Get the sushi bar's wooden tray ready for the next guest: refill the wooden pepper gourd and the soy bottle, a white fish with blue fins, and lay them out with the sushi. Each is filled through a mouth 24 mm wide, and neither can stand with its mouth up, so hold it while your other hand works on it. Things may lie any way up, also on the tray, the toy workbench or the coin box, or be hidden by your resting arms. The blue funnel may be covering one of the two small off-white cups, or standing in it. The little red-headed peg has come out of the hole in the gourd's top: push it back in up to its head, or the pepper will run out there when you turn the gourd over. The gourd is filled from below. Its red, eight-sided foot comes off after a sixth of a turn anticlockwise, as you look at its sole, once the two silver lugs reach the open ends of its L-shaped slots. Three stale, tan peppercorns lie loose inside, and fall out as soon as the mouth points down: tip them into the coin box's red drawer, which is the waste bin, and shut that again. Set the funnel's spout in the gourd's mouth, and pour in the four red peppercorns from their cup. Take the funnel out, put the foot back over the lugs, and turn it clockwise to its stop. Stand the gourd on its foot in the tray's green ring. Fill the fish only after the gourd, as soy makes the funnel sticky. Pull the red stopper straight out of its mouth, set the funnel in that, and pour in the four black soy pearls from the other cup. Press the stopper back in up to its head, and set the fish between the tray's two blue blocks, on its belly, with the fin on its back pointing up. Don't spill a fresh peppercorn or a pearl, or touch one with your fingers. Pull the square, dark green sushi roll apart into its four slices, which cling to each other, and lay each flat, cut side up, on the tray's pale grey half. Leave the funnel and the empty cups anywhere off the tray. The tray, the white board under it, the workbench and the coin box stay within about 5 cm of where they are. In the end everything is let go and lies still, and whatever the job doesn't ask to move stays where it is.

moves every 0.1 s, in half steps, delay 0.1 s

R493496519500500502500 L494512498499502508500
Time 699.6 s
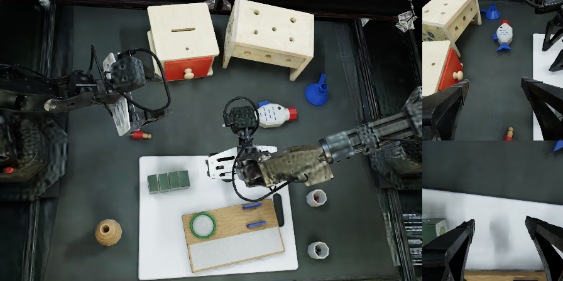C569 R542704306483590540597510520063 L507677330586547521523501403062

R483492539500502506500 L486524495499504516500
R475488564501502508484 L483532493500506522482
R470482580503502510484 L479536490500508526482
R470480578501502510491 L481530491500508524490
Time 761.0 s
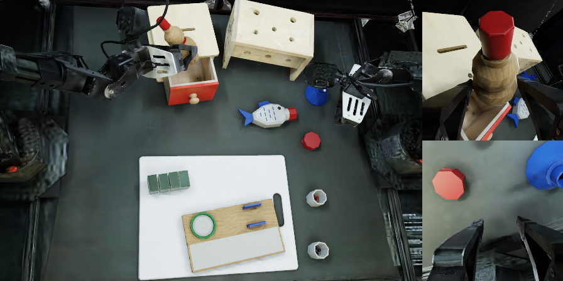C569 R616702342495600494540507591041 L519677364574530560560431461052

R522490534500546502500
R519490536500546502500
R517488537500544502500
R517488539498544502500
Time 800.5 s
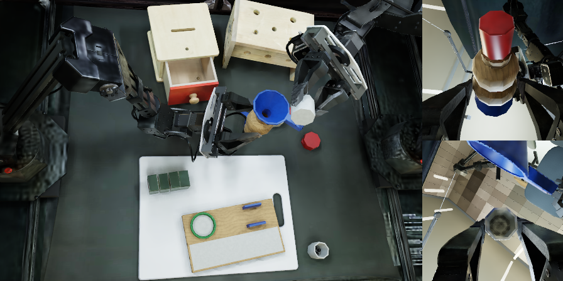C569 R559630306436529429572556458035 L553659321581442490517507598052

R546508475530518528490
R544512477530518528490
R544514475532516530490
R542522477532516529490
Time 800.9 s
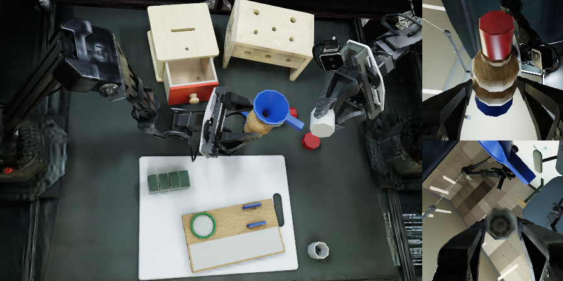C569 R567632302423528443555575463035 L553659321581442490517507598052

R542524479532516529490
R540532481534514527490
R539538483536514525490
R539544483537512521490
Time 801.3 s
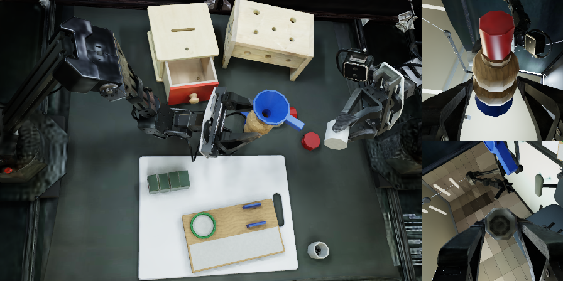C569 R574638298413524456537590476035 L553659321581442490517507598052

R537550483539512519490
R537560483541510517490
R537568483543508513490
R533574486544506507490
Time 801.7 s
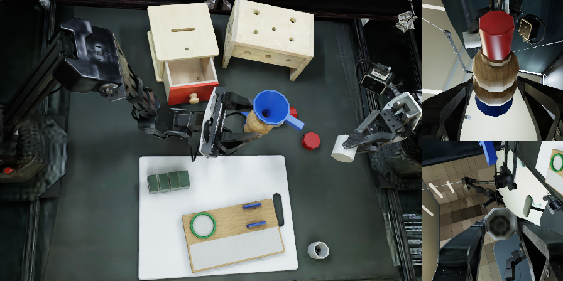C569 R581647295408520468523597497035 L553659321581442490517507598052

R531580486544504501490
R527582490544502495490
R525584490549500494490
R519582491551498492490
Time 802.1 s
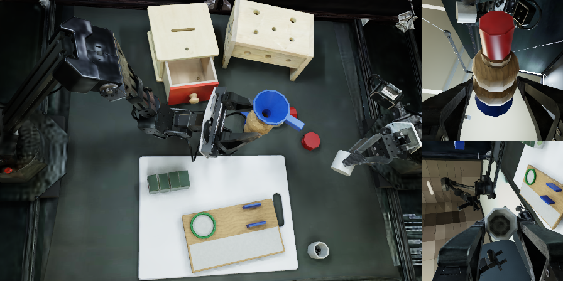C569 R587660293407527476522595521035 L553659321581442490517507598052

R515578491551496490490
R513578493549496484490
R510574495548496482490
R506570494548496482490
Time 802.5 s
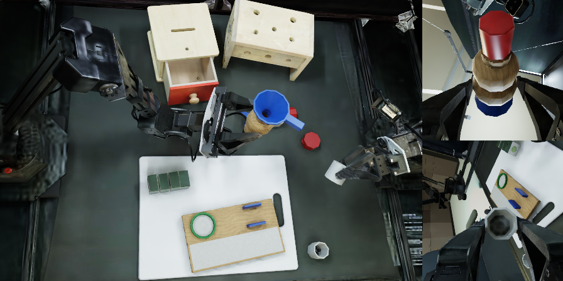C569 R590673293409539484528584547035 L553659321581442490517507598052

R504566494546496481490
R503560492546496481490
R499552490543496483490
R497548492543498483490
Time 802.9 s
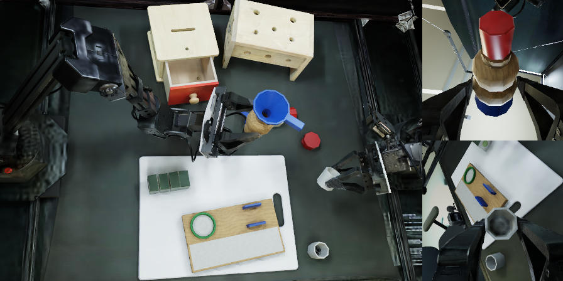C569 R592686294416554495537564567035 L553659321581442490517507598052

R495546492543498483490
R493548491544498481490
R493548491544500481490
R491550491544502481490
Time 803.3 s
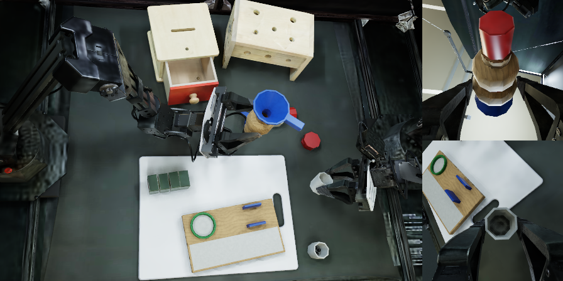C569 R593696294424564511544540580035 L553659321581442490517507598052

R491550491541502483490
R491550491537502485490
R489544491531500488490
R489534491525500492490
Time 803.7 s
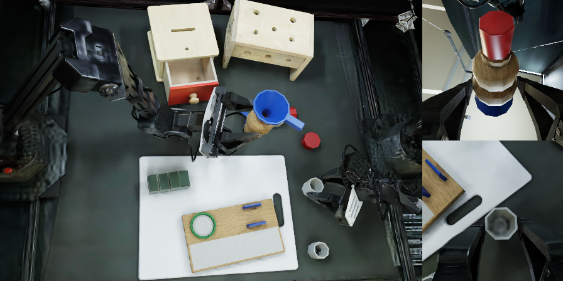C569 R592705294433568528550514585035 L553659321581442490517507598052

R491528491516498495490
R493522491508496501490
R493518491504496502490
R493514489
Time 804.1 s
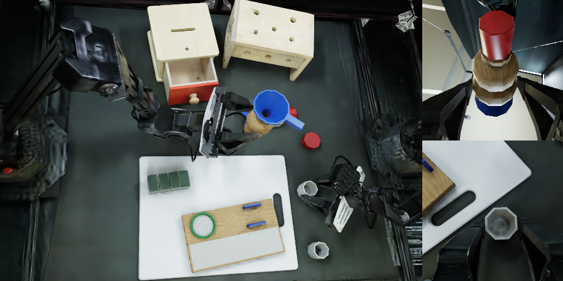C569 R592711294436568535552505585035 L553659321581442490517507598052

R493514489
R493510491504496502490
R493510491504496502490
R493510489
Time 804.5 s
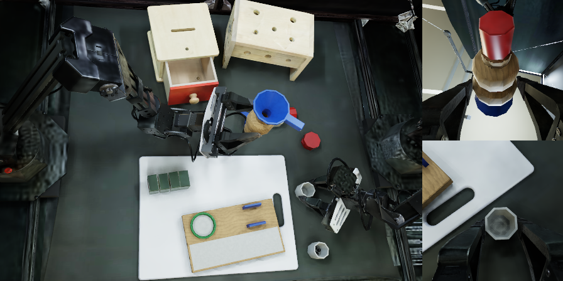C569 R592714294436568536552503585035 L553659321581442490517507598052

R493506489502496504490
R493500489500494504490
R495500490500494504490
R495500492
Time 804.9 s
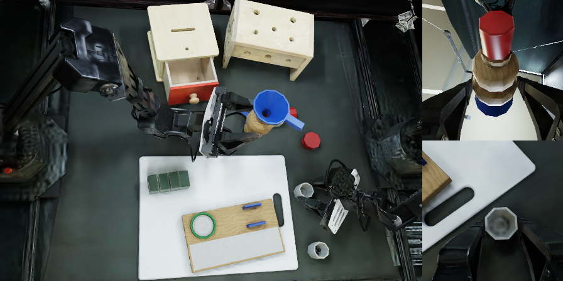C569 R592715294436568536552504586035 L553659321581442490517507598052

R496500494
R496500494
R498500496
R500500496
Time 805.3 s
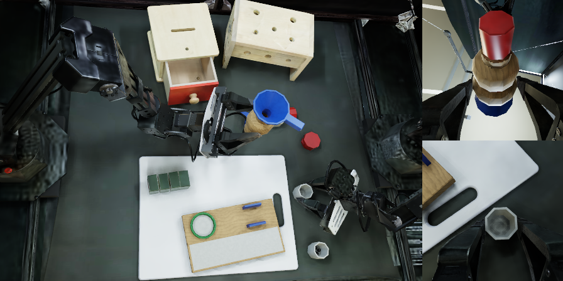C569 R591715294435567535551504586035 L553659321581442490517507598052

hold
hold
hold
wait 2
R502502500500500498518
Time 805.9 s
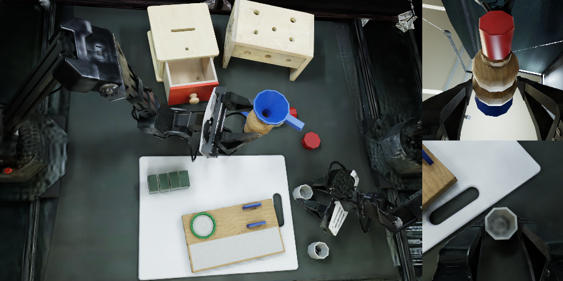C569 R591715293434567535550504587035 L553659321581442490517507598052

R502500500500500498518
R500498500500500500513
hold
hold
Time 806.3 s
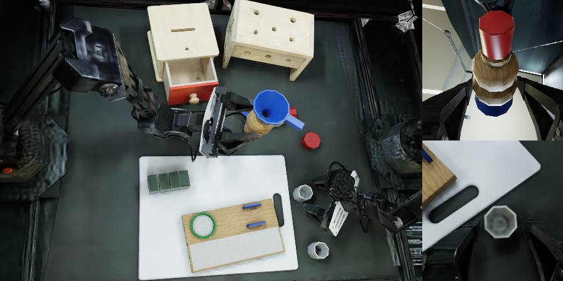C569 R591715293435567534550504586051 L553659321581442490517507598052

R498498502
hold
R512484495
R525468488
R536456479
R540454475
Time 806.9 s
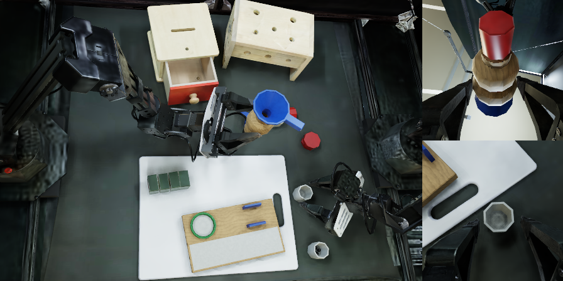C569 R594712292435567535550503587051 L553659321581442490517507598052

R517446491496496502500
R494440504494490504500
R468416520491486509489
R457398533491484515489
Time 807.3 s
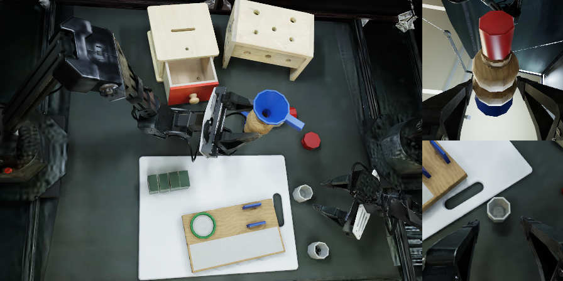C569 R596702291432567530545505589050 L553659321581442490517507598052

R447384534493488519493
R445382534496492522500
R442380530500498522500
R438374527504504522500
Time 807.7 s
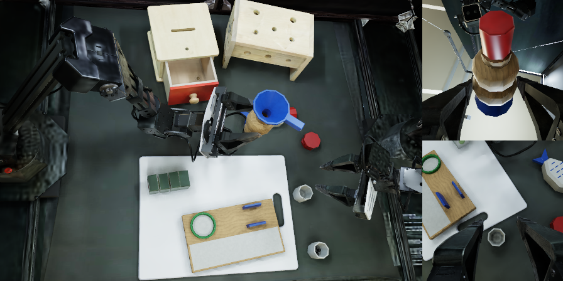C569 R588684297424560524537510593041 L553659321581442490517507598052

R436370525506508521500
R436370525509510519500
R436370527507516517500
R435370531507520515500
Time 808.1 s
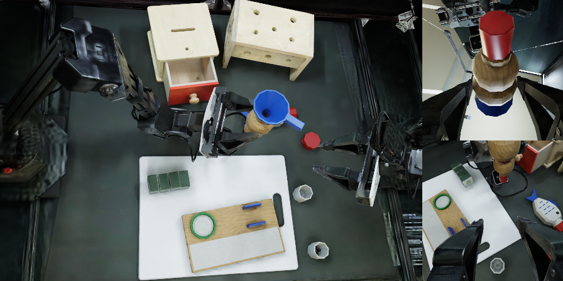C569 R578664302419550530539508592041 L553659321581442490517507598052

R446392530507522509500
R456412523506520506500
R473448512502512504500
R484472505498506504500
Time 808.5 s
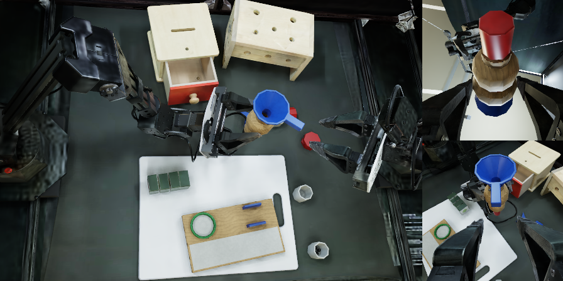C569 R570647307421545542549505587041 L553659321581442490517507598052

R490486501
R490488499
R490490499
R490492499
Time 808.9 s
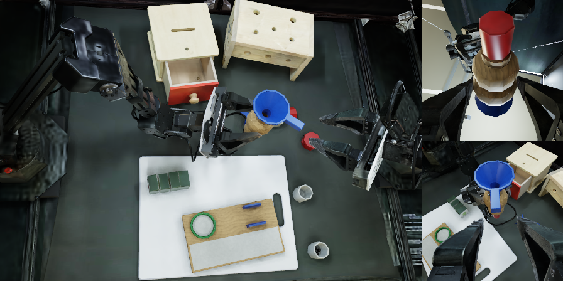C569 R570646307421545543550506586041 L553659321581442490517507598052

R492494499
R496496500
R496496500
hold
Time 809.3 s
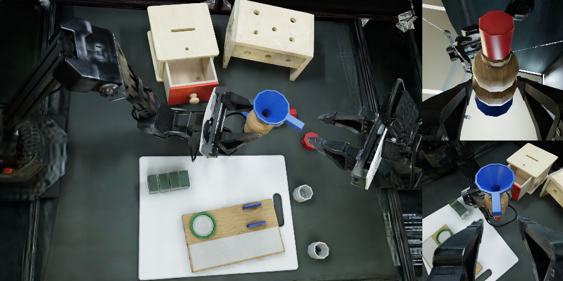C569 R569645307421545543551507586041 L553659321581442490517507598052

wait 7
R485510509504498498500
R469518518506498496500
R466522520506498496500
R473520516
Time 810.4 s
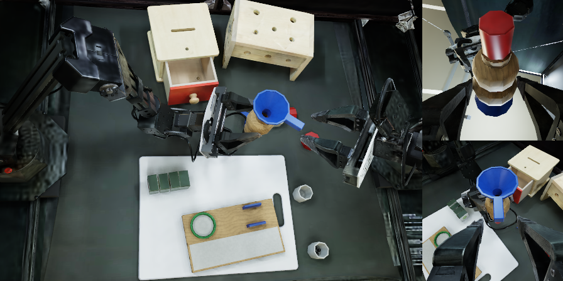C569 R565646309421544543550504587041 L553659321581442490517507598052

R479514510
R483514509
R490510505
R498506502
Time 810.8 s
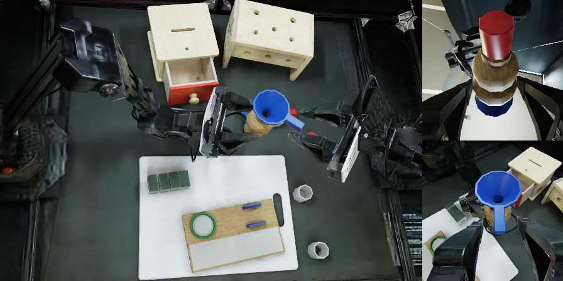C569 R561649311421544543549503587041 L553659321581442490517507598052

hold
hold
hold
hold
R502504500500500498465
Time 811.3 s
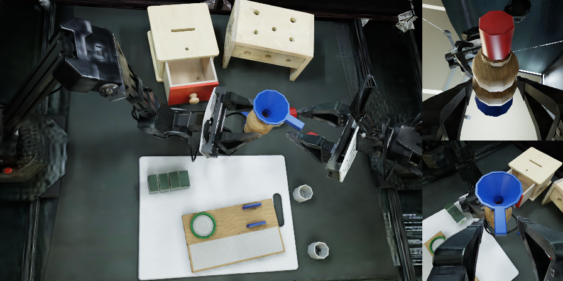C569 R561649311421544543549503587041 L553659321581442490517507598052

R502502500500500500465
R502502500498500500479
R502502500500500498493
R502502500500500500493
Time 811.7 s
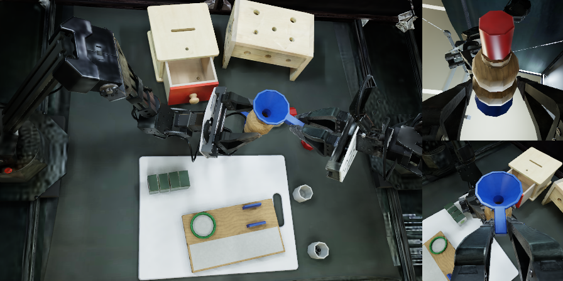C569 R561649311421544543549503587014 L553659321581442490517507598052

R502502502500502500493
R502496500
R502488500
R502476500
R500462500
R500452502
R502446500
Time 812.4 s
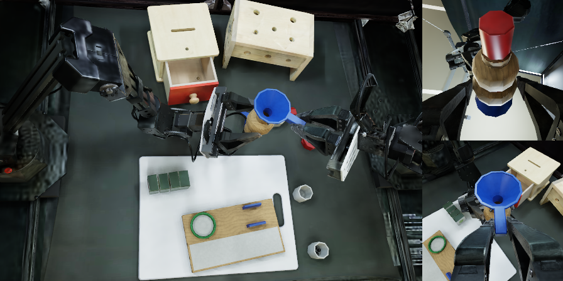C569 R561647311422545543549502587014 L553659321581442491517507598052

R500450498
R500456498
R515474485496504504490
R530490472496510502490
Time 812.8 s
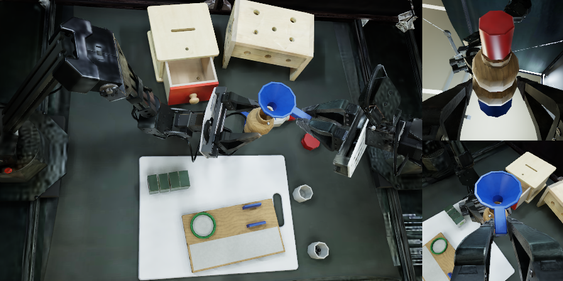C569 R562642312423545545551501586014 L553659321581442490517507598052

R540512455498516502490
R542530447498520502490
R540538451502520502490
R537548457502518500490
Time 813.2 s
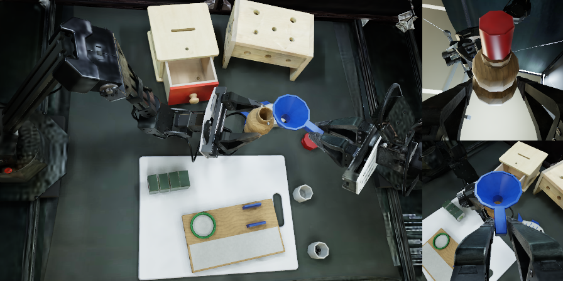C569 R569645305428546552560504580014 L553659321581442490517507598052

R537558461502518500490
R535560463504518498490
R537566465504516498490
R537568465502516498490
